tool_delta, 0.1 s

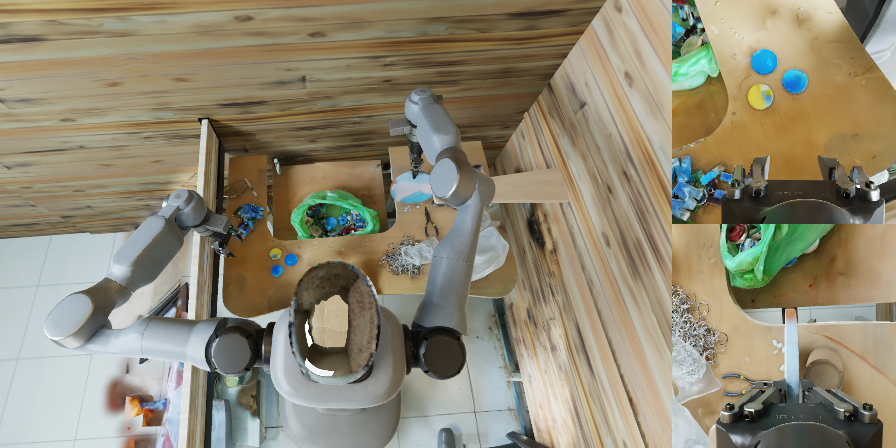R 261 1093 648, 10 97 -21, 0 21 98, 13. L -354 1133 389, 20 98 -6, -31 0 -95, 54. Camera 1258, -1 92 39, 100 2 0

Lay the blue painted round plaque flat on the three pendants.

R499497491500500500487 L500500500500500500501
